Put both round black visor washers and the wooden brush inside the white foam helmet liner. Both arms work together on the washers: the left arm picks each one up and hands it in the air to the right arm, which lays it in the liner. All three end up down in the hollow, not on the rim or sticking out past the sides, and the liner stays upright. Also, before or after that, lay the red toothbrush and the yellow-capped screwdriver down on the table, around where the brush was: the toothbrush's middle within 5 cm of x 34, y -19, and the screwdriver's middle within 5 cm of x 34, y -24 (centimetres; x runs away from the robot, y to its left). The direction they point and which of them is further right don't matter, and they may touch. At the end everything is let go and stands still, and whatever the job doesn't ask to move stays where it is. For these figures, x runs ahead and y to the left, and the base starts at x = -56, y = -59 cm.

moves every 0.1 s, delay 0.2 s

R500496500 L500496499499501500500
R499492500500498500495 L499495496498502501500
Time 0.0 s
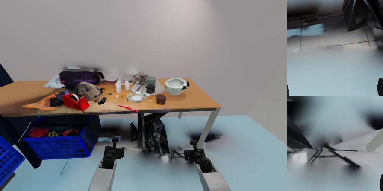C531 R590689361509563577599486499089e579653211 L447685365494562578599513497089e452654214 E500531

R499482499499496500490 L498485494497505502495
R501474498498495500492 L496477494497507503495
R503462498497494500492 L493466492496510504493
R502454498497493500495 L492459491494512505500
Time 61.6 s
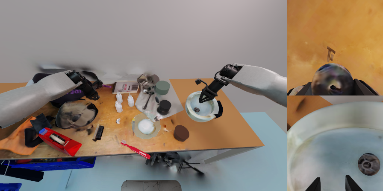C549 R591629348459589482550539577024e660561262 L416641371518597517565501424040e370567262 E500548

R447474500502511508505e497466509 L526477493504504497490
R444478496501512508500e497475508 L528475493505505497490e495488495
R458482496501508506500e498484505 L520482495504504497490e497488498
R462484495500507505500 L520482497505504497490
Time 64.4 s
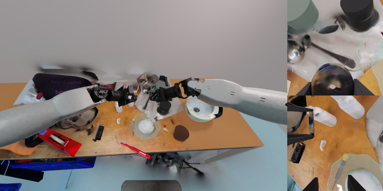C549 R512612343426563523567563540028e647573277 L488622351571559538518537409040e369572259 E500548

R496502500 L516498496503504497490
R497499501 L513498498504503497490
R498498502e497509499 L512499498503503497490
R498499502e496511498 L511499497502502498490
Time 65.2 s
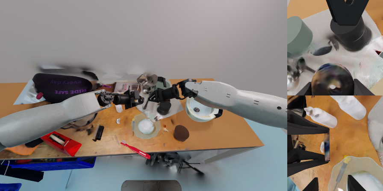C549 R510615343426564523567564539028e644578277 L498622348578551535512543411040e372576262 E500548

R499498501e498508498 L509499498502502499490
R499498501e498508498 L506500499
R498501499 L503500500
R498504497
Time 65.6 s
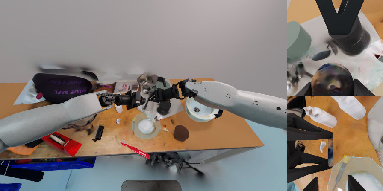C549 R510614344426563523567563539028e644580277 L500623347579550534510545411040e373576263 E500548

L501499500
R499498500 L502499499
R499498500 L501499499
R499498500
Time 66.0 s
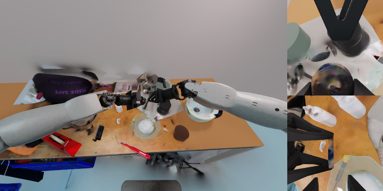C549 R510615343426564523567563539028e644581276 L501623347580550534510545411040e373577263 E500548

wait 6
R498500501 L500498501
R496501502
R492504504 L501498500
R489506506 L501498500
R487508506e487516505 L501498500
R488509504e487518503 L500498500
R489511500
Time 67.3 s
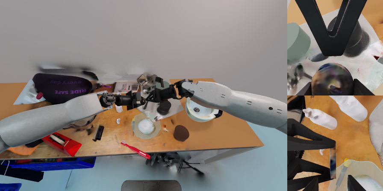C549 R506617346427564523567563539028e641583278 L501623347580550534510545411040e373577263 E500548

R494509498
R495503501
R496502503
R494503503e493511500
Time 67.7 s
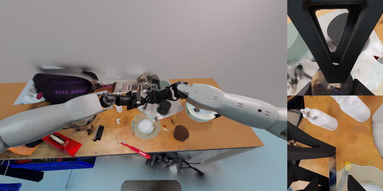C549 R503620345426564522567564539028e637588279 L501623347580550534510545411040e373577263 E500548

R494503502e492512499
R494505499
R495508497
R498502500500499500493
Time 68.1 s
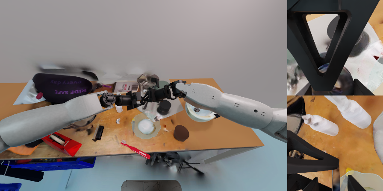C549 R501620347426563523567563539028e635590280 L501623347580550534510545411040e373577263 E500548

R499499501500499500493
R501499501500500500486
R500498501500500500488
R500498500500500500490
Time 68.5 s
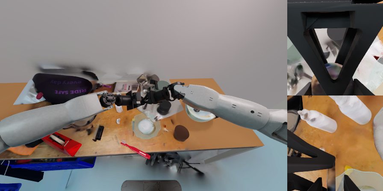C549 R501623347427564522567563539019e634592280 L501623347580550534510545411040e373577263 E500548

R500498500501500500494
R500499500500500500495
R500498501500500500495
R500498501501500500495
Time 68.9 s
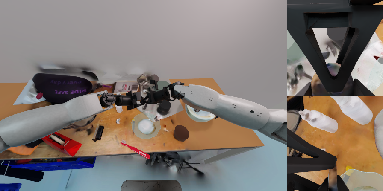C549 R501623347426564522566564539007e634592280 L501623347580550534510545411040e373577263 E500548

hold
hold
R501498500
R500498500
R501498501
R501498501
R501498501
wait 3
L500499500500500500518
L500499500500500500518
L501498500500500500514
hold
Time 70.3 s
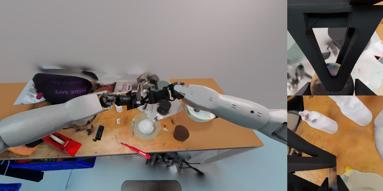C549 R501622347426564522566563540006e634592280 L501623347580550535511545411049e373577263 E500548

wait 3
R503497499 L497497499
R506495498 L493495497
R516494499500498499495 L487493495500502501500
R524492499499497498495 L482492492500503502500
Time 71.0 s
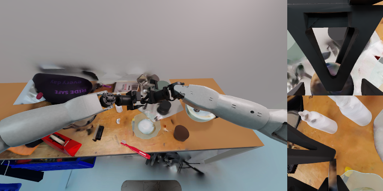C549 R501622347426564523567563540007e635591280 L501623347580550535510545411056e372576262 E500548

R534492501500496496495 L477493492500505503500
R539491502501495495495e521485487 L475493492501507504500
R531493501501496496495e516487490 L480494496501505504500
R531497502500495496495 L482496497502505505506
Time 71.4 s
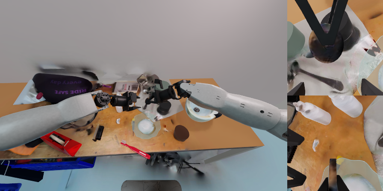C549 R510621346428567518567561543007e640588277 L495622343580552529503544410056e369574259 E500548

R535499500500493495495 L482498494501508506506
R539497502500493495495 L480498493501510506500
R544498507501494494495 L478499496502510506500
R544499507500494494495e518471492 L478501497502509507500
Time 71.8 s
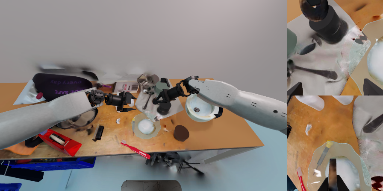C549 R521620344430570511565558549007e646583273 L489621340579557520490545411061e367570256 E500548

R541499505500493494495e518458496 L480502496501510507500
R529496505501495496495e513460500 L488500498501506504500
R534491508502495495495e514455499 L488500499501506504500
R541489509502494495495e514453497 L485501495501509506500
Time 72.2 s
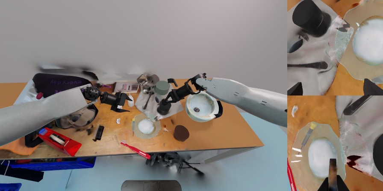C549 R534623344434575504564554554007e651575270 L482622337576564510474545414061e366568255 E500548

R548491509502492494495e513450496 L481502495501511508500
R539492508502494495495e510462496 L487499500501505504500
R543492508502493494495e509460496 L488499499501505504500e499501498
R546491508502492493495e508460495 L485502495501509506500
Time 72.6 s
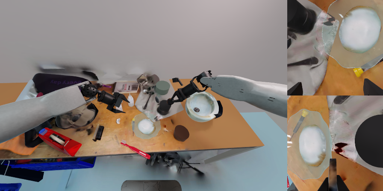C549 R544622345437577500562551559007e654564270 L477623336572569502461543419061e366567255 E500548

R549491509502492493495e507463495 L481504494501511507500
R536491508501494495495e505473496 L487506495500506504500
R538491508501494495495e505479494 L488501497501506504500
R538493507502494494495 L485501495501509506500
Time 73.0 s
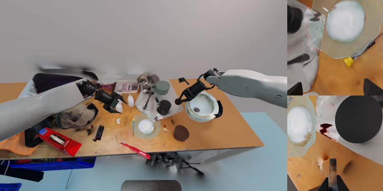C549 R557623346442581494559547565007e657554269 L471624334567575495448541425061e366567255 E500548

R540495506501494494495 L481501495501510507500
R526498503500497496495 L488499499501506504500
R527499504499497495495 L488500498501506504500
R532499502499494494495 L484502495501509506500
